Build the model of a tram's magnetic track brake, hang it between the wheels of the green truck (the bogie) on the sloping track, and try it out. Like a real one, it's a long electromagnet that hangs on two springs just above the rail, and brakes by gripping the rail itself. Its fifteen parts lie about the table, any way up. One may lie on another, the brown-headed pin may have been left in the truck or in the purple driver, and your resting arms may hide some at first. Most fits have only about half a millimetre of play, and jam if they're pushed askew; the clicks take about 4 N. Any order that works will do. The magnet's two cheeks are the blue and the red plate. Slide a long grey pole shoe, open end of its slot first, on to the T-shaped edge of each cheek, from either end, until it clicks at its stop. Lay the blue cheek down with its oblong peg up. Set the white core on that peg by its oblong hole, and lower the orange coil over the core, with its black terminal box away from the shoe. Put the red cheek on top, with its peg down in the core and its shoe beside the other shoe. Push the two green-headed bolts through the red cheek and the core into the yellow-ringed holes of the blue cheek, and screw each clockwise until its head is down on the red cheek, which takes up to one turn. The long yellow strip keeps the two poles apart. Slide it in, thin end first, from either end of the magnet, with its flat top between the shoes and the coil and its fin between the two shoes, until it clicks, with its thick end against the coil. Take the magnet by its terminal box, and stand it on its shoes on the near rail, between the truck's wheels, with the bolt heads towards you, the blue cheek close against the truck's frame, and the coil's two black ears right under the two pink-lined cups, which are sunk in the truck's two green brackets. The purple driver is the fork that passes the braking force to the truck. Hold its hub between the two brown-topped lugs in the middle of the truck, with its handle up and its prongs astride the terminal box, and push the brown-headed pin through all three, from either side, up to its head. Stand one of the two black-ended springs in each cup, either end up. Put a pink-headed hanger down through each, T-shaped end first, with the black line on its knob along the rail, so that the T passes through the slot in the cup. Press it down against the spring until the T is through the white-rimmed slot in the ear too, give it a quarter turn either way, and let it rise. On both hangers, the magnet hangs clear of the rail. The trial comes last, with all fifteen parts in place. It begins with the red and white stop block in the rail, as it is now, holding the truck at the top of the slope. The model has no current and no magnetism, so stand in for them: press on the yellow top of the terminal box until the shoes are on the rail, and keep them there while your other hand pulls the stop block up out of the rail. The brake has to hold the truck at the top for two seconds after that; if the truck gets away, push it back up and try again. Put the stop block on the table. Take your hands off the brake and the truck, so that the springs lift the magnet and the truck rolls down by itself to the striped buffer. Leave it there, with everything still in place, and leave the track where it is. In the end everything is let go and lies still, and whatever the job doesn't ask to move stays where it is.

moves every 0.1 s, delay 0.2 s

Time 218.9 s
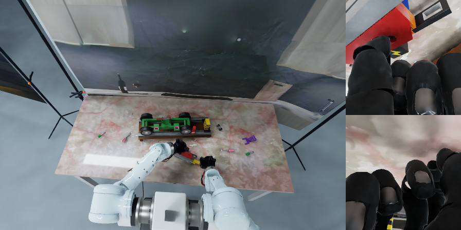C556 R541807364452586516460494409000e585738254 L515801379544586474553498585000e426751300

R490500503 L496507496
R490500503 L496507496
R492500502 L496507496
R493500501 L496507496
